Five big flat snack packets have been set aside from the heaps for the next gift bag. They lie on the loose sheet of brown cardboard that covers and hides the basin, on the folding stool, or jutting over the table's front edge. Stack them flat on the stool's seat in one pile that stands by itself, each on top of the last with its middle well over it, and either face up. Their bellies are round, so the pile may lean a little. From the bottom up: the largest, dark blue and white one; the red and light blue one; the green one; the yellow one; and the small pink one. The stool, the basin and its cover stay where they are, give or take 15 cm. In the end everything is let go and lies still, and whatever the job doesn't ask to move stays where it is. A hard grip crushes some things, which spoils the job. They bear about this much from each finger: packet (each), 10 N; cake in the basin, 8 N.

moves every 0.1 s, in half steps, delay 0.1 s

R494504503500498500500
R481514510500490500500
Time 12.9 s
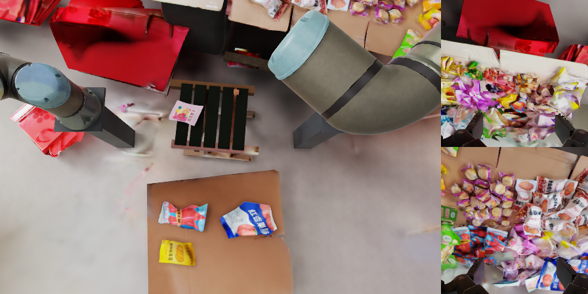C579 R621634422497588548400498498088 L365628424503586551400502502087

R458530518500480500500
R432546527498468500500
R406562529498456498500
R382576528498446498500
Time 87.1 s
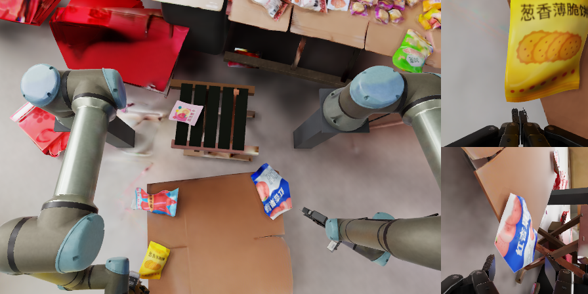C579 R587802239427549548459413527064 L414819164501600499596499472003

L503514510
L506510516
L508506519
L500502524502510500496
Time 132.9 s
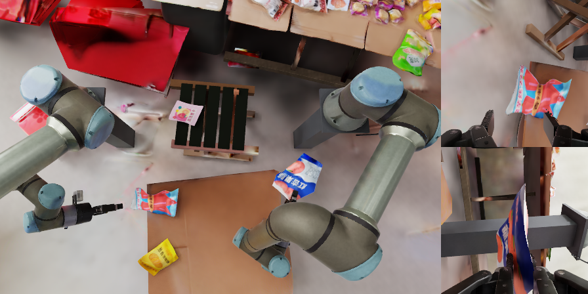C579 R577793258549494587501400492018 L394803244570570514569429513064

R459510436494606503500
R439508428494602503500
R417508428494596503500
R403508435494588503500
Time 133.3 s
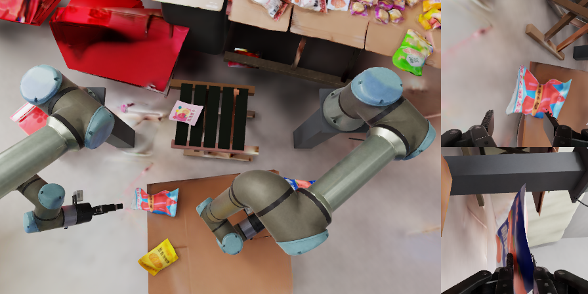C579 R566794245592498538499400496018 L394803244570570514569429513064

R398506446494578503500
R405506457496564502500
R423504471496548500500
R450504485498528500500
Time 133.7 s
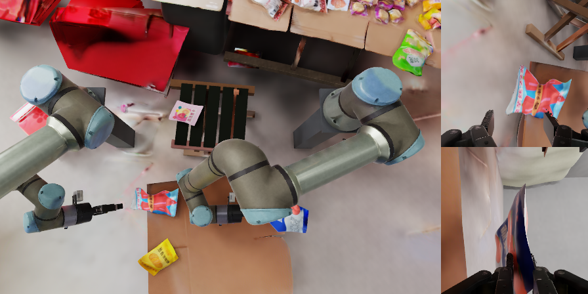C579 R551795237600500499500400499018 L394803244570570514569429513064

R480502496498512500500
hold
hold
hold
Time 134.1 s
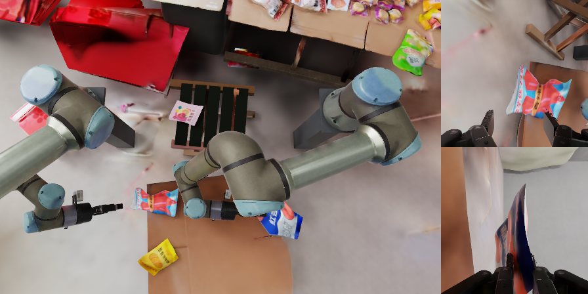C579 R546795236600500491500400500018 L394803244570570514569429513064

hold
R502512500500500504500
R502526500501500510500
R502534500504500516500
R500532500502498516500
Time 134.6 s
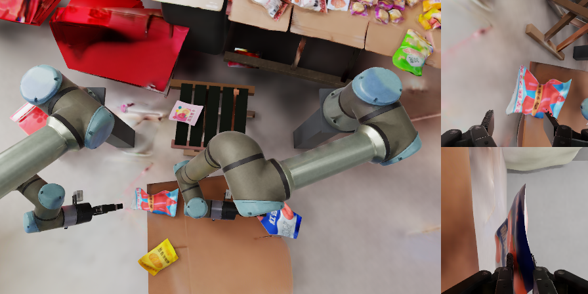C579 R546799236599505490505400500018 L394803244570570514569429513064

R500522500501498512500
R502524500502498516500
R502526500502500522500
R502532500503500528500
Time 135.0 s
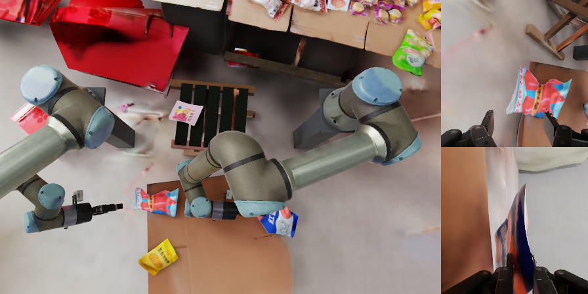C579 R547803236599514491514401499018 L394803244570570514569429513064

R500522500502500518500
R502522500502500522506
R502526500503500528506
R504522500502500524506
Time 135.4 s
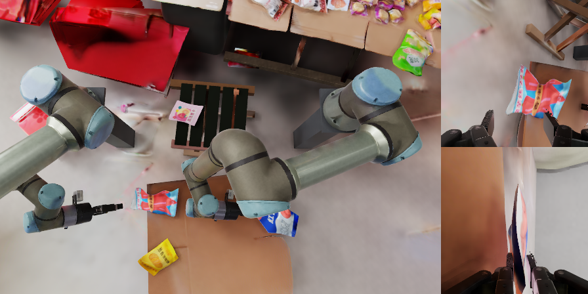C579 R547809236595531491531405497024 L394803244570570514569429513064

R504516498502500524512
R506516499503500528512
R504510500502500524517
R498502500503500510506
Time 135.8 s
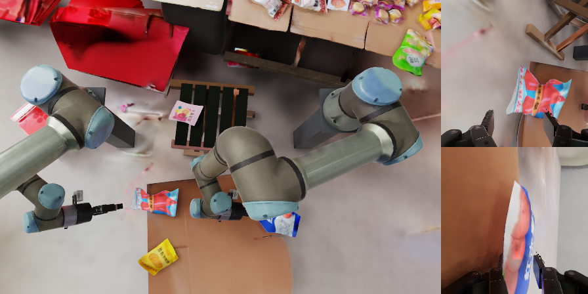C579 R548812236588547492546411496036 L394803244570570514569429513064

R484496500500500500506
R472498501
R464498502
R468502505
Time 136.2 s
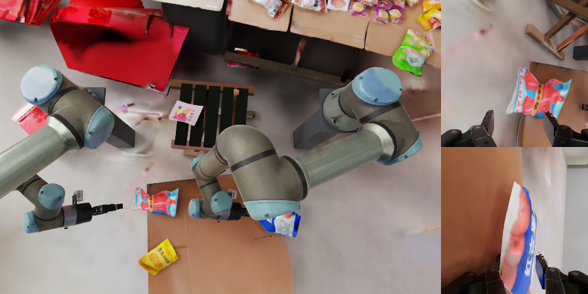C579 R545812236588547492547412496042 L394803244570570514569429513064

R470502505
R470502505
R468502503
R468502503
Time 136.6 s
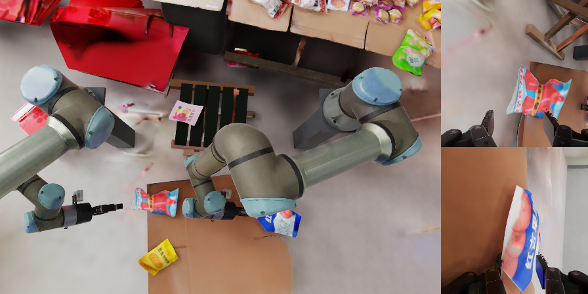C579 R538812237588547492547412496042 L394803244570570514569429513064

R468502503
R470502505
R476492504500500500522
R484480504500500500522
